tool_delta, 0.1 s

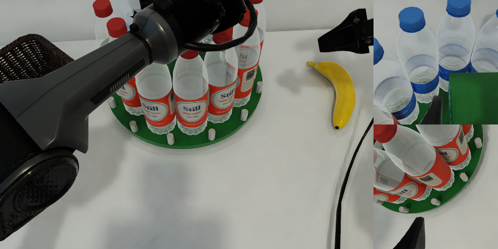R 231 336 359, -53 73 43, 83 34 44, 100. L -25 331 476, -20 56 81, 97 1 23, 84. Camera 587, -3 84 54, 100 4 0

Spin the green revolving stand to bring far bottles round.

R500500500500500500500 L491502509498500500501
